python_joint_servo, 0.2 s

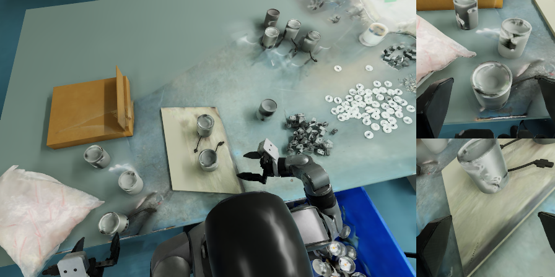R joints -3 -36 -19 -44 41 76 51, 197 -94 74, 32 80 -50, 76 -53 -36, 80. L joints 59 18 75 -31 -49 25 -61, 69 332 121, 88 -6 -48, -7 -100 -1, 80. Camera 30 54 712, 40 -8 -91, -20 -98 0
right.servo_j([-0.051, -0.635, -0.324, -0.769, 0.707, 1.321, 0.882])
right.gripper.move(0.080)
left.servo_j([1.023, 0.311, 1.306, -0.538, -0.854, 0.429, -1.065])
left.gripper.move(0.080)

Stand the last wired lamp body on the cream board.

right.gripper.move(0.081)
left.servo_j([0.993, 0.310, 1.249, -0.537, -0.815, 0.430, -1.032])
left.gripper.move(0.081)
